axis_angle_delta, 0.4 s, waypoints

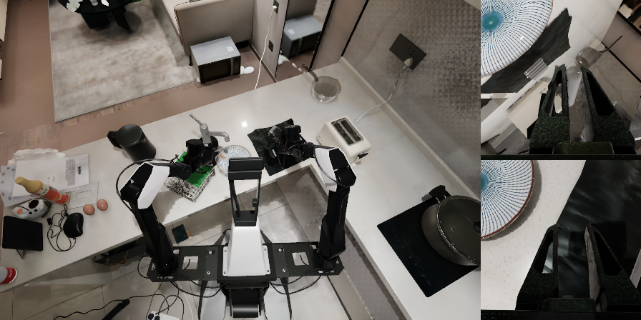R 459 -126 112, 49 55 -68, 71 -71 -6, 19. L 422 120 142, 67 -46 -58, 71 20 67, 10. Camera -96 26 1042, 46 -1 -89, -2 -100 0

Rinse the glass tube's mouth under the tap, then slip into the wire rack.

right position: 2.3 -5.7 -0.5; rotation: -0.38 0.33 -0.86 15.5; gripper: 2.2
left position: 0.0 0.0 0.2; rotation: -0.67 0.46 0.59 29.7; gripper: 0.0
